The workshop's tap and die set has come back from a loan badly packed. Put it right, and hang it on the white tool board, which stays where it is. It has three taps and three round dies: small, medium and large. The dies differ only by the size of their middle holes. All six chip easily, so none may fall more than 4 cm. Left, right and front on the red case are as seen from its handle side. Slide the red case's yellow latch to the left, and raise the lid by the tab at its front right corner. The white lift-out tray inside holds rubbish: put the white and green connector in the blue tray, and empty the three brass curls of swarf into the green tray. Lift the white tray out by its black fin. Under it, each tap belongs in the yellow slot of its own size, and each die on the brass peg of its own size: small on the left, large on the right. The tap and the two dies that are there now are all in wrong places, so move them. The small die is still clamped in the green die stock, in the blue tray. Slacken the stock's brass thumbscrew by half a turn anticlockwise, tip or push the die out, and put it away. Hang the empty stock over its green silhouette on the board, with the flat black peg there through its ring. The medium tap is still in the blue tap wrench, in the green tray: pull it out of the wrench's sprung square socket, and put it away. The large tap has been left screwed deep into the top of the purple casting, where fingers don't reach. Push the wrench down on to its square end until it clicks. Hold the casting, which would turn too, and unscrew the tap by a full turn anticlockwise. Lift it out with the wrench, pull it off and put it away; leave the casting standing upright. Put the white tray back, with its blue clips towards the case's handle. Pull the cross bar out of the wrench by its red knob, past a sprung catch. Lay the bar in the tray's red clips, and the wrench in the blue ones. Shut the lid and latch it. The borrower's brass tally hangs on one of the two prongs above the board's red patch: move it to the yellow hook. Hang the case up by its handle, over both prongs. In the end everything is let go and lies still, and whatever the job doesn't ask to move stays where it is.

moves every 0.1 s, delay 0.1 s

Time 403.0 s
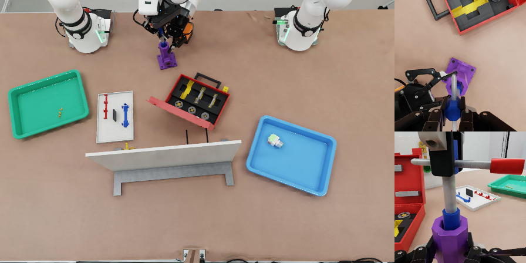C571 R456741430453529417413500549045e412628496 L456718433501600500424500436021e569614452

L502504498
L502504499
L503504500
L503503500
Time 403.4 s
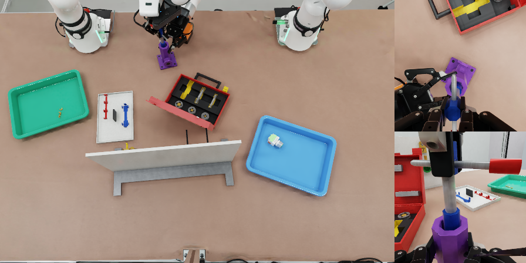C571 R456741430453529417413500549045e412628496 L456718433500600501425500434021e569614452

L503501500
L503501500
L502501500
L502501500
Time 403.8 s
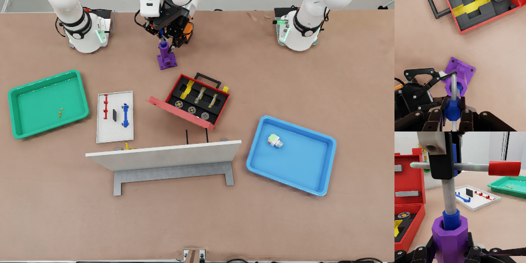C571 R456741430453529417413500549045e412628496 L457718433499600501425500434021e569613452

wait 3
L501497500
L501493500
L501489500
L501486500
L502484500
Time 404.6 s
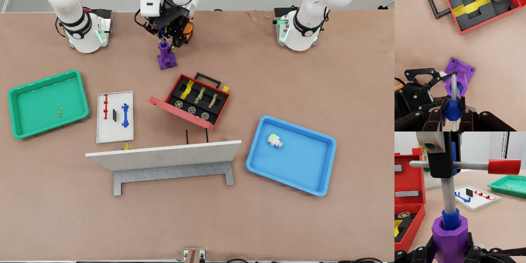C571 R456741430453529417413500549045e412628496 L457717433499600500425499434021e570613452

L502482500
L502480500
L501478500
L500473500
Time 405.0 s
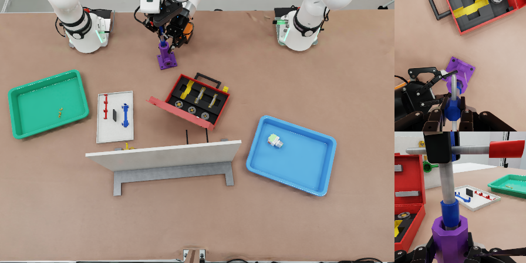C571 R456741430453529417413500549045e412628496 L457714433498600500425499434021e572611453

L499469500
L498465500
L498464499
L498463499
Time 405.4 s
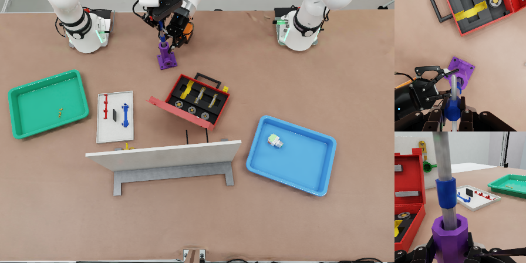C571 R456741430453529417413500549045e412628496 L458706433498600500425499434021e574610453

L498464499
L497464499
L497464499
L497465499
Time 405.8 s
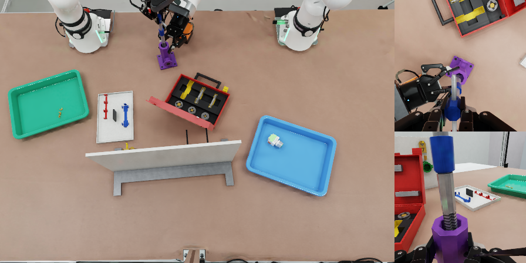C571 R456741430453529417413500549045e412628496 L458696433498600500425499434021e575609453

L497466499
L497475499
L497484499
L497491499
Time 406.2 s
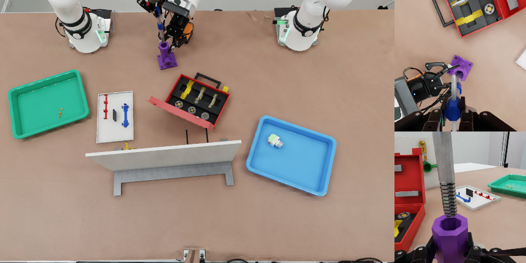C571 R456741430453529417413500549045e412628496 L458689433498600500425499434021e576608453

L498495499
L497496499
L496498499
L495501498
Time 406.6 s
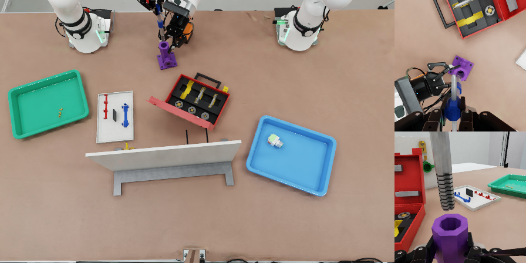C571 R456741430453529417413500549045e412628496 L458687433499600501425500434021e576608453

L495503498
L496504498
L497503499
L499501499
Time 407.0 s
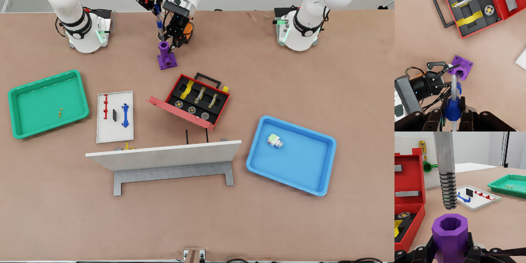C571 R456741430453529417413500549045e412628496 L457688433500600501425500434021e575609453

hold
L501498499
L502498499
L502499500
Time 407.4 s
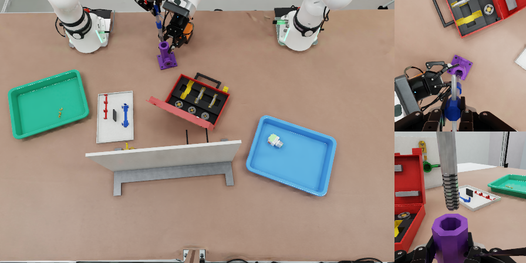C571 R456741430453529417413500549045e412628496 L456688433500600501425500434021e574610453

L502499500
L502500500
L502500500
L502500499
L502500499
L502500499
L502500499
L502500500
L502500500
L502500500
L502500500
L502500500
L502500500
L502500501
L508498496502504500490
L513495491505509500490
L522493484509516501490
L528492479513520503490
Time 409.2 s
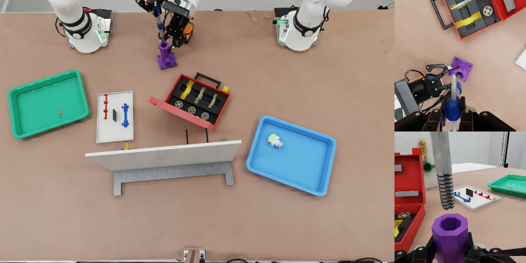C571 R456741430453529417413500549045e412628496 L459687430501600502421502439021e576609452

R500500500500500500525 L531495478516523504490
R500500500500500500525e497502508 L533499479517524505490
R506497510500500500525e496504512 L532504481517525506490
R511493520500500500520 L529508483517525507490
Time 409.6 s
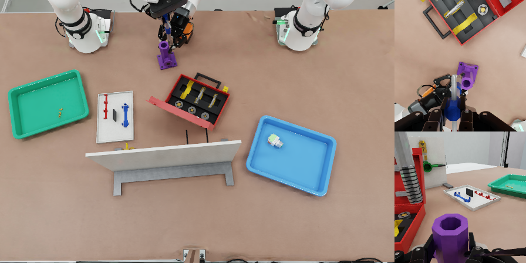C571 R456741431453529417413500549062e412628497 L469687421500599516409507460021e581606448

R519489526501499500508 L527512484516524508490
R524485528 L525514484516524509490
R532485516503498499472 L522515485515522510490
R539486504506496499472 L520514487514520510490
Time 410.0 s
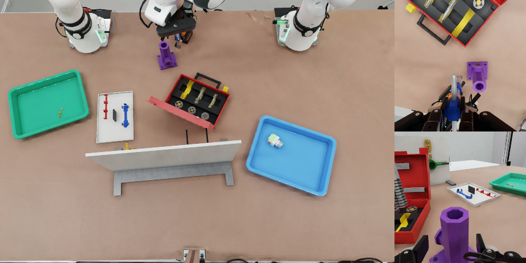C571 R463738439457533416411499546070e410628498 L478692413500596529401505484021e584605444

R538489494508495499472 L515511490513517510490
R541489486510494498487 L513510491512515510490
R542488480511492497500e499490487 L511510491511515510490
R545484477512491497500e498486483 L511512489511515510490
